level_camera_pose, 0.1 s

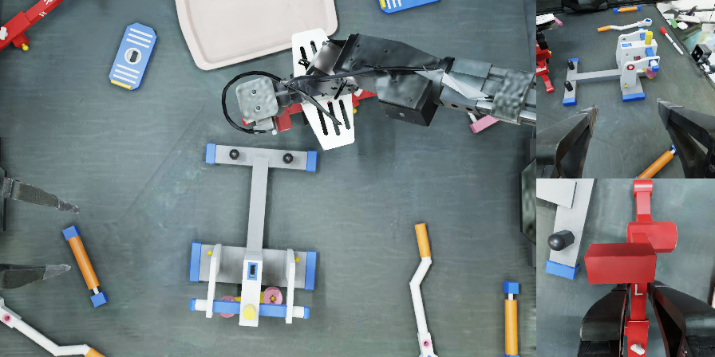R 69 837 134, -18 98 -5, -26 0 97, 14. L -222 684 -45, 91 39 -16, -17 -1 -99, 58. Camera 871, 2 100 3, 100 -2 0
R517709283482598495474500597014 L445671239591539484483499401058

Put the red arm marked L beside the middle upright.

R517709284482598495474500597026 L445671239591539484483499401059
